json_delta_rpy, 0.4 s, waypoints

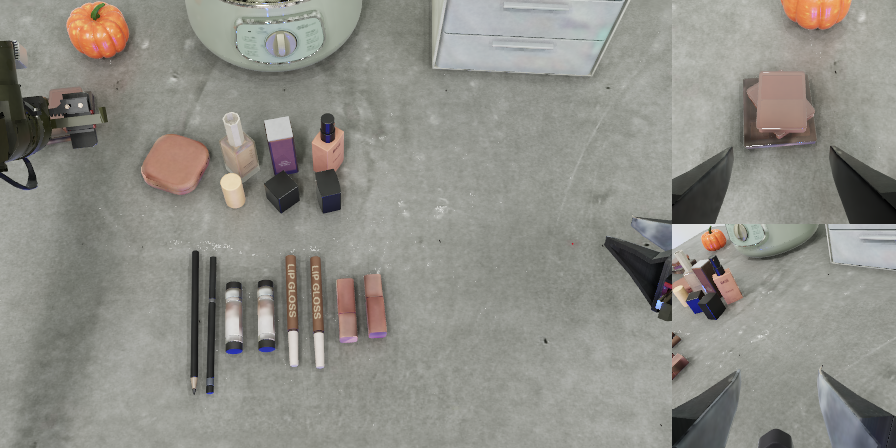R 322 -307 117, 66 65 -38, 58 -76 -29, 47. L 509 327 71, 66 10 -75, 13 -99 -1, 60. Camera 21 -10 703, 48 0 -88, -1 -100 0

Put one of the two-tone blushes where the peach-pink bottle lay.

{"right": {"position": {"x": 0.1, "y": -0.1, "z": 0.2}, "grip": 0.54}, "left": {"position": {"x": 15.3, "y": 2.1, "z": 2.5}, "rotation": {"roll": -0.2, "pitch": -0.9, "yaw": -1.1}, "grip": 0.69}}
